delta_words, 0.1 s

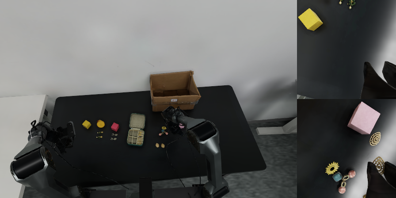R 163 995 428, 24 97 -2, 61 -17 -77, 18. L -411 933 329, 20 98 8, 39 -1 -92, 22. Camera 1050, 1 83 55, 100 -1 0

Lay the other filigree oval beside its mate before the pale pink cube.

R right 19 up 2 near 8 tipaway 2 cw 12 tipleft 2 close 4 L right 0 close 1
